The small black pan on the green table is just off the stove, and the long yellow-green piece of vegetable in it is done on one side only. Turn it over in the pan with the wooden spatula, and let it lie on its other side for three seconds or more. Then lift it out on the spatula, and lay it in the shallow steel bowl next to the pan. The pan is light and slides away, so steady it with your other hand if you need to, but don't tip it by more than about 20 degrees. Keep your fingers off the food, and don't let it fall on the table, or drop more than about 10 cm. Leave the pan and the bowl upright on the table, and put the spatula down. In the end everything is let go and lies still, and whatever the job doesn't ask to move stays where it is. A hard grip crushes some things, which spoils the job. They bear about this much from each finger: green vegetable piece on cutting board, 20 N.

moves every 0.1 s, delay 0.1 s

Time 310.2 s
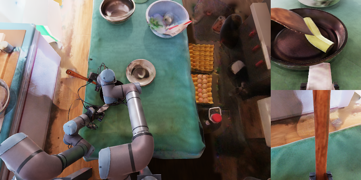C573 R434793353463591515531497595018 L443815311549571551572499431038

R495502503
R496502503
R496502503
R496502503
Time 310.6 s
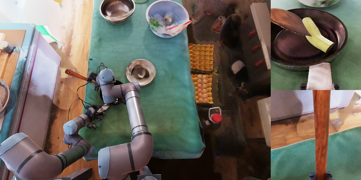C573 R433793354463592515531497595018 L443815311549571551572499431038

R496502503
R496502503
R497502503
R497502503
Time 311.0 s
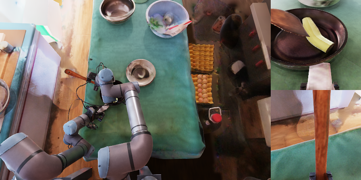C573 R432793354463592515531497595018 L443815311549571551572499431038

R497502502
R497502502499500499490
R496502502
R497502502
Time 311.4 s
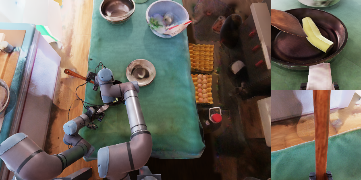C573 R431793354463592515531497595018 L443815311549571551572499431038

R498502502
R499502502
R500502502
R500501501
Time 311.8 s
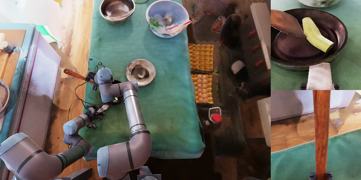C573 R430793355463592515531497595018 L443815311549571551572499431038

hold
hold
hold
hold
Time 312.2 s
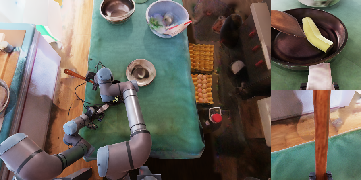C573 R430794355464592515531497595018 L443815311549571551572499431038

hold
hold
hold
hold
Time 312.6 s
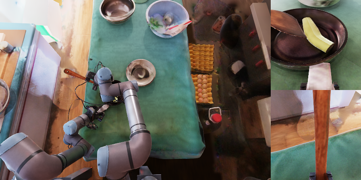C573 R430794355464592515531497595018 L443815311549571551572499431038

hold
hold
hold
hold
